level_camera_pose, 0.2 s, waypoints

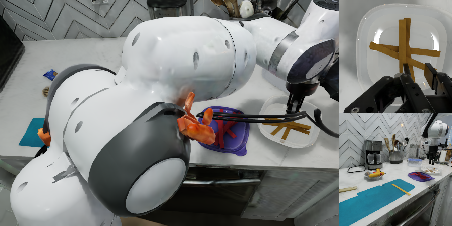R 285 622 407, 4 100 -5, -45 -3 -89, 28. Camera 702, -10 81 57, 99 12 0
R571655352504600495455497411028

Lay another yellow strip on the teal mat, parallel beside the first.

R576664355506599490456493410027
